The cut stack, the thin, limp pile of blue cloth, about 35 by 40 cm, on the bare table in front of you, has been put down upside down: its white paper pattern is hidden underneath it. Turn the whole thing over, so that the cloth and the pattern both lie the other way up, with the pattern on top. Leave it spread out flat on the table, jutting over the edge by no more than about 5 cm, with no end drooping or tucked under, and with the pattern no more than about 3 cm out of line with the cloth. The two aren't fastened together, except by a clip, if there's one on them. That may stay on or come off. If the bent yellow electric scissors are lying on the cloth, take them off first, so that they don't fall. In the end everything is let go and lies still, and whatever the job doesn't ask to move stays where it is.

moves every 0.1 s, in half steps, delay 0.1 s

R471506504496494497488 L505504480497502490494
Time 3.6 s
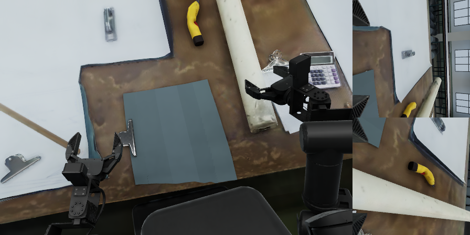C572 R566679349462558573589502545108e593669230 L439676301498526596600502502109e446652154

R443514506495490493488 L511510463495504479494
R432512511495488493489 L508512457495504477495e477454463
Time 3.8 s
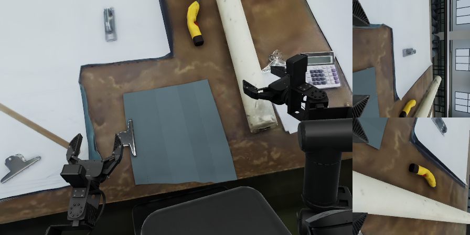C572 R563680349462559571588501547104e593668232 L440676299500527596600496501107e446651152

R428514508495488493483 L508512455495504477491e463448463
R430514511495488493487 L509518451493506479493
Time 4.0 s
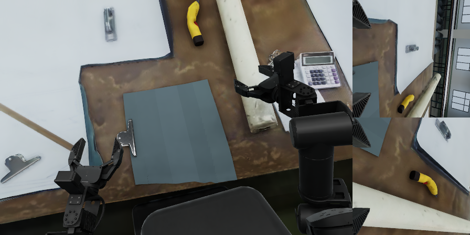C572 R556681350460562568586500550095e593668236 L441677295504528596599487499103e445647149

R430514509493486493490 L508516453493506479494
R434512511493486493484 L506514454493504477491e482452471
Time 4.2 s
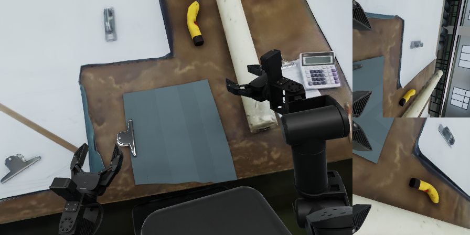C572 R549683351458564565584500554086e592668240 L443678290509530595598479497098e443642145

R430512513495488491487 L508514453495504475493e476448472
R432512511495488493490 L508518453493504479495
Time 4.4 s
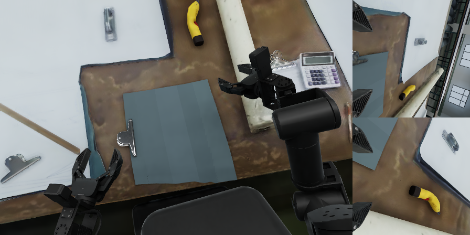C572 R541685352458567560581498559076e590667246 L444679285515530594595468495092e441636142

R430512511495486493484 L508518453493504479492
R428514510495488493486 L510514453495506477493
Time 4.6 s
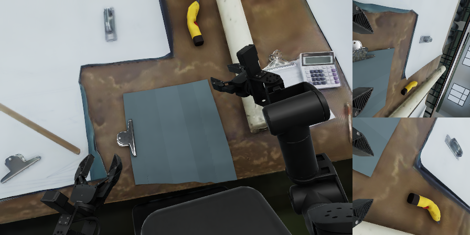C572 R534686353456569557578498562070e588666251 L445680280519530593592460494089e441632140

R430512509495488493490 L508516455493504477495e482456483
R428512508493488493484 L506516454493504477492e476454487
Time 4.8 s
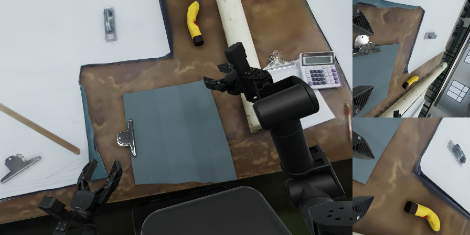C572 R529688353456571555576498565062e586665255 L446681277522530593589454494085e440629139

R430512511493488493487 L511516451493506477493
R430510511495486493490 L508516453493504479495
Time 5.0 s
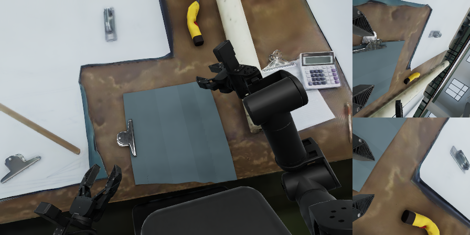C572 R522689354456574551574498568055e583664259 L447682273527530592584446493082e438625137

R430512511495486493484 L508514455493504477492
R426514510495488493486 L508514453493504475493
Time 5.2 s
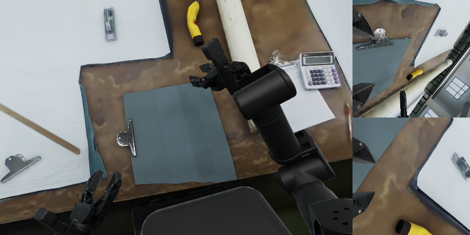C572 R514691355455576546570497572046e579661265 L449683267532529590578437493078e438621136

R428512508495488493490 L508516455495506479495
R430512509495488493484e467470548 L510516455495506479492
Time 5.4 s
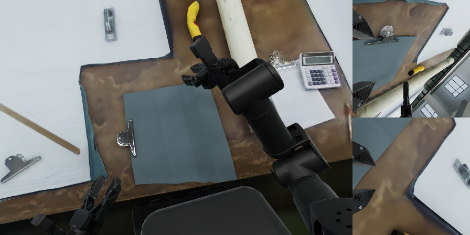C572 R507693356455578543567497575037e576659269 L450684263536527589572431492073e438619135

R428512510493486493486e465464550 L510514453493504475493
R436510513495488493490 L510516455493504477494e482476500
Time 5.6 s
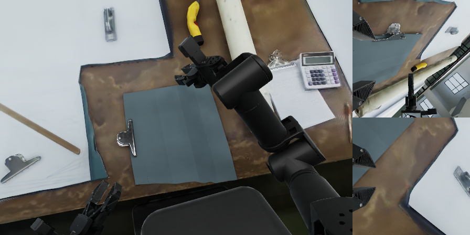C572 R501694356455580540564498577031e573657273 L451685259539526589567426492070e437617135

R432508511495488493484 L510516455493506479491e480478501
R428512510493488493487 L513514451493506475493
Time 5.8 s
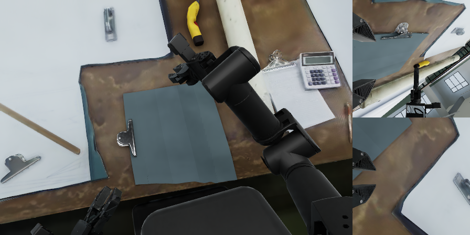C572 R493696358455582535560498580022e567653278 L452686254544523587559420492065e435614135

R430510511495488493490 L510514453493504477495
R434520509495488493485 L510520453493506475492
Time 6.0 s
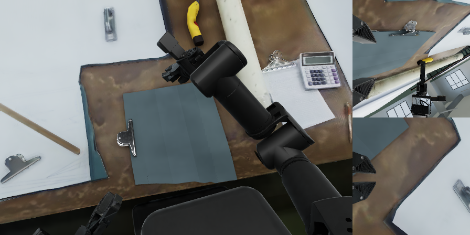C572 R488697358456584532557499582014e563650280 L453687250546522586553416493061e434613135

R436530509495488493487e457454534 L515522450494508471493
R451524505495490495493e468460528 L512522459493504479495
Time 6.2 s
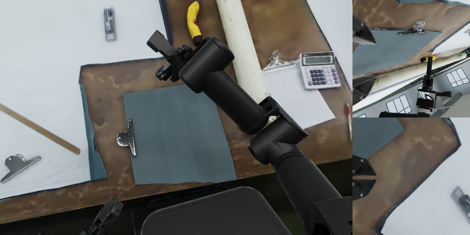C572 R481699359456585528554500584004e559647283 L455689246550518584545411493057e433613135

R478536513499496496500 L513528465493504479494
R486560510 L517536464494506473500
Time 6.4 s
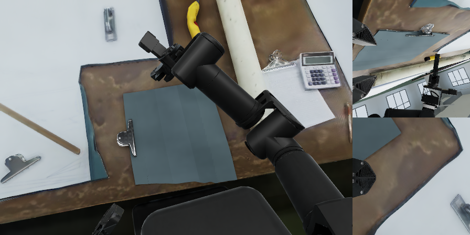C572 R477702360456586526551500586000e556643285 L456691242553516583538407494054e431613136

R494564501499498496500 L512538469495506477500
R498544498e499494504 L514544474495504477500
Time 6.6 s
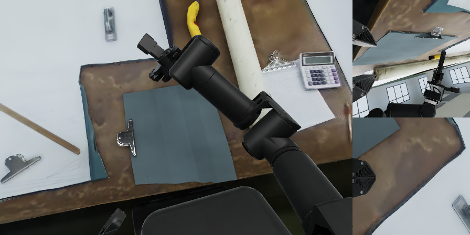C572 R476708361456586526551500586000e554643285 L457694238556513582529404496051e429616137

R498524498e505492507 L518552474495504475500
R507512507 L517552476495504477500
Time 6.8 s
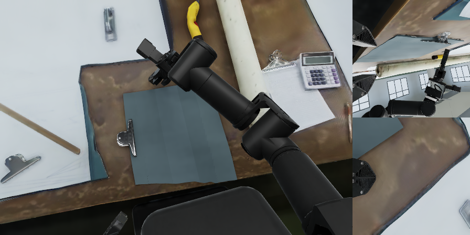C572 R475712360457587525550500587000e554643285 L459700234559509580518402497050e428621140

R506510503 L512544484496504481500
R502508500 L510536489498504486500
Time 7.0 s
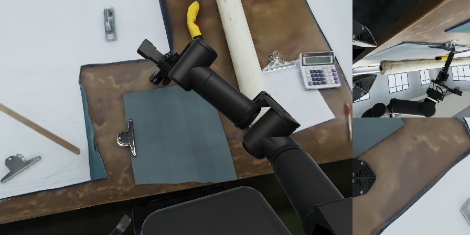C572 R475712361457587525550500587000e554643286 L461704233560506580513401498050e427625141

R502506500 L509530493497502490500
R502506500e509492507 L507524495497502492500
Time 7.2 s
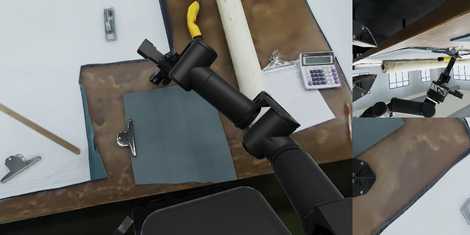C572 R475713361457587525550499587000e554643286 L461707231561504579508400499050e427628143

R502506500e511490510 L507520495499502492500
R507504507 L505516497499502494500
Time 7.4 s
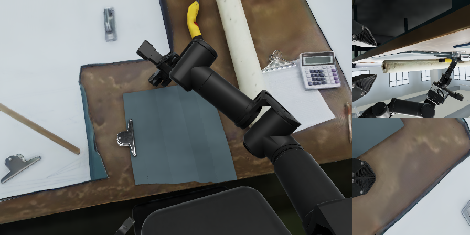C572 R474713360457587525550500587000e554642286 L462709231562503579505400500050e427630144

R506504503 L505514497
R504506501 L505514497499502496500
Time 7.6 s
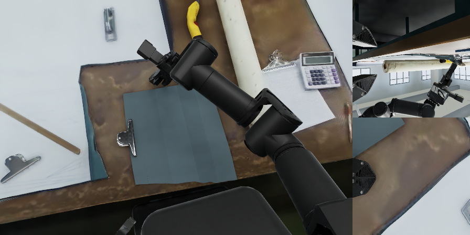C572 R475713361457587525550500587000e555641287 L462711230562502578503400500050e426632145

R504506501 L505514495499502494500
R504506501 L505512497
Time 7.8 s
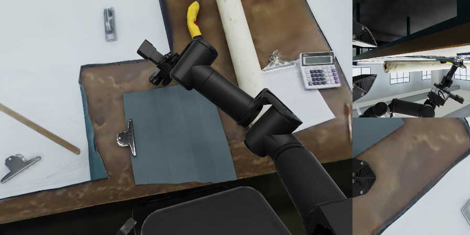C572 R475713361457587525550500587000e555641287 L463712230563501578501400501050e426634146

R504506501e509492507 L502506498
R504506499e509492507
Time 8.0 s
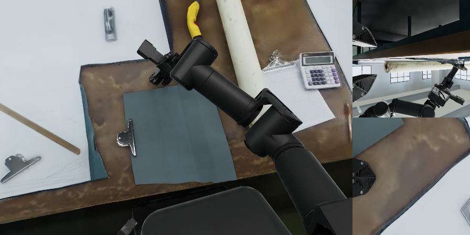C572 R474713361457586525550500587000e555641287 L463713230563501578501400501050e426634146

R508506501
R506506501
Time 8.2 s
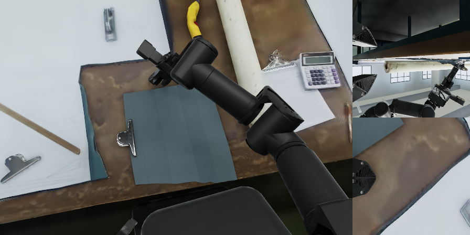C572 R474713361457586526550499587000e555640288 L463713230563501578501400501050e426634146

R504504499
R504504499
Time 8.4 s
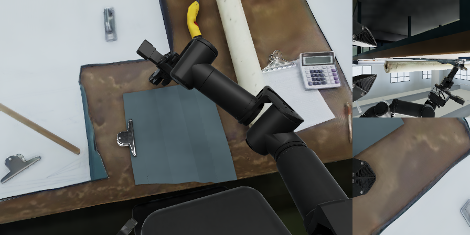C572 R474713361457586526550499587000e555640288 L463713230563501578501400501050e426634146

R504504499
R504504499
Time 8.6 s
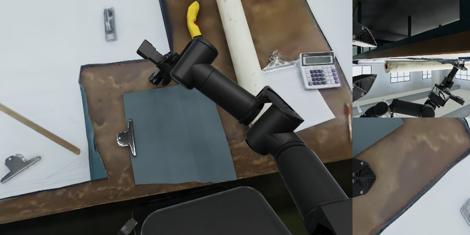C572 R474713361457586526550499587000e555640288 L463713230563501578501400501050e426634146

R504504499
R504504499
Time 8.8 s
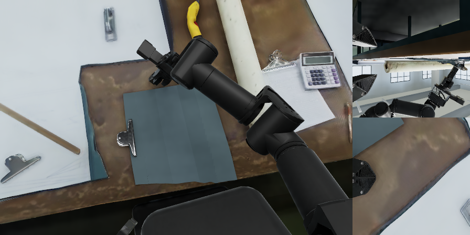C572 R474713361457586526550499587000e556640288 L463713230563501578501400501050e426634146

R504504499
R504504499
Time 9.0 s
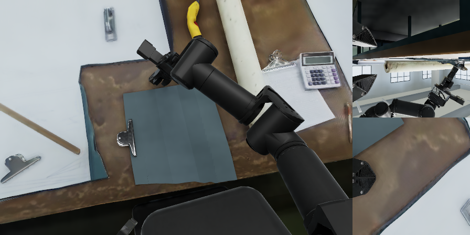C572 R475713361457586526550499587000e556640288 L463713230563501578501400501050e426634146

R504504499
R504504499
R506506485
R510506471
R508506459
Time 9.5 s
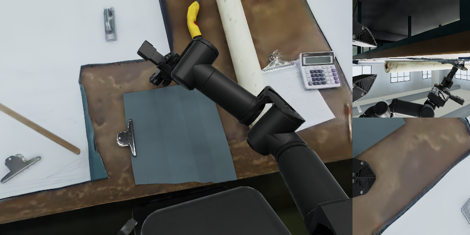C572 R476713360458587527550498586000e557641287 L463713230563501578501400501050e426634146

R504508454
R503508452
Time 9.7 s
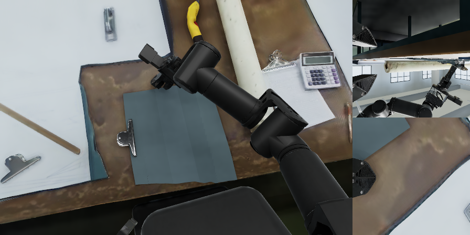C572 R477713357458587527551498586000e559643286 L463713230563501578501400501050e426634146

R503506450
R503506450e530514490
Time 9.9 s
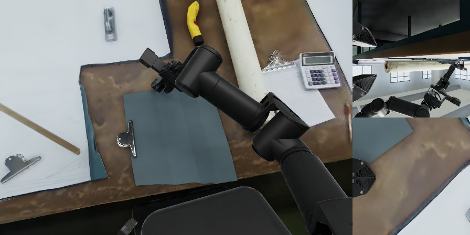C572 R477713354458586527551497586000e561646284 L463713230563501578501400501050e426634146

R503506450e529510492
R504506454
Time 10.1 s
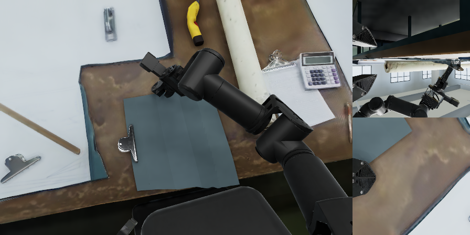C572 R478713349458586527551498586000e564647283 L463713230563501578501400501050e426634146

R503506452
R503506450
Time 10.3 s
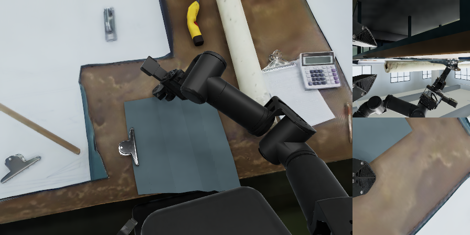C572 R479713345458586527551497586000e566649282 L463713230563501578501400501050e426634146

R503506450
R503506450e524510489
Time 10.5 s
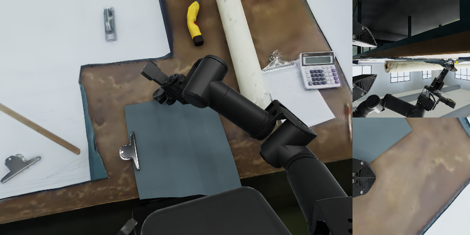C572 R479713343458586527551497586000e568650280 L463713230563501578501400501050e426634146

R503506450e525508491
R506506452
